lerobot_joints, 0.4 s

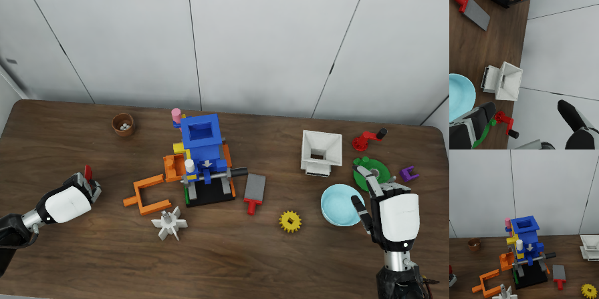R joints 4 -63 12 -28 -23 13 -31, 404 -315 250, 74 38 -55, 54 15 83, 71, tips -13 110 183, -9 201 178, -16 123 108, -30 128 112, -51 130 118. L joints -9 56 -22 16 103 -5 53, 432 352 62, 79 12 -60, 15 -99 0, 10, tips 43 146 165, 42 174 161, 39 129 100, 54 131 101, 76 130 103. Camera 102 -56 1005, 44 4 -90, 8 -100 0
{"right_j1.pos": 4.0, "right_j2.pos": -62.8, "right_j3.pos": 12.4, "right_j4.pos": -27.8, "right_j5.pos": -22.8, "right_j6.pos": 13.5, "right_j7.pos": -30.6, "right_grip.pos": 73, "right_thumb_x.pos": -13.4, "right_thumb_y.pos": 110.4, "right_thumb_z.pos": 183.1, "right_index_x.pos": -8.8, "right_index_y.pos": 201.3, "right_index_z.pos": 177.8, "right_middle_x.pos": -16.2, "right_middle_y.pos": 122.8, "right_middle_z.pos": 108.5, "right_ring_x.pos": -29.8, "right_ring_y.pos": 128.3, "right_ring_z.pos": 112.1, "right_little_x.pos": -51.0, "right_little_y.pos": 129.9, "right_little_z.pos": 118.1, "left_j1.pos": -9.2, "left_j2.pos": 56.5, "left_j3.pos": -21.5, "left_j4.pos": 15.7, "left_j5.pos": 103.1, "left_j6.pos": -5.0, "left_j7.pos": 53.2, "left_grip.pos": 10, "left_thumb_x.pos": 42.8, "left_thumb_y.pos": 146.4, "left_thumb_z.pos": 165.2, "left_index_x.pos": 41.8, "left_index_y.pos": 173.5, "left_index_z.pos": 161.0, "left_middle_x.pos": 39.4, "left_middle_y.pos": 128.6, "left_middle_z.pos": 100.3, "left_ring_x.pos": 54.3, "left_ring_y.pos": 130.8, "left_ring_z.pos": 101.3, "left_little_x.pos": 76.0, "left_little_y.pos": 130.2, "left_little_z.pos": 103.0}

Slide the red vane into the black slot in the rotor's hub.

{"right_j1.pos": 4.0, "right_j2.pos": -62.8, "right_j3.pos": 12.4, "right_j4.pos": -27.8, "right_j5.pos": -22.8, "right_j6.pos": 13.5, "right_j7.pos": -30.6, "right_grip.pos": 78, "right_thumb_x.pos": -13.2, "right_thumb_y.pos": 111.1, "right_thumb_z.pos": 183.1, "right_index_x.pos": -8.8, "right_index_y.pos": 201.1, "right_index_z.pos": 177.9, "right_middle_x.pos": -16.2, "right_middle_y.pos": 122.9, "right_middle_z.pos": 108.4, "right_ring_x.pos": -29.8, "right_ring_y.pos": 128.3, "right_ring_z.pos": 112.1, "right_little_x.pos": -51.0, "right_little_y.pos": 129.9, "right_little_z.pos": 118.1, "left_j1.pos": -6.4, "left_j2.pos": 56.8, "left_j3.pos": -19.5, "left_j4.pos": 8.2, "left_j5.pos": 98.1, "left_j6.pos": -7.8, "left_j7.pos": 41.8, "left_grip.pos": 3, "left_thumb_x.pos": 43.2, "left_thumb_y.pos": 145.5, "left_thumb_z.pos": 165.5, "left_index_x.pos": 41.9, "left_index_y.pos": 173.9, "left_index_z.pos": 161.2, "left_middle_x.pos": 39.4, "left_middle_y.pos": 128.6, "left_middle_z.pos": 100.3, "left_ring_x.pos": 54.3, "left_ring_y.pos": 130.8, "left_ring_z.pos": 101.3, "left_little_x.pos": 76.0, "left_little_y.pos": 130.2, "left_little_z.pos": 103.0}
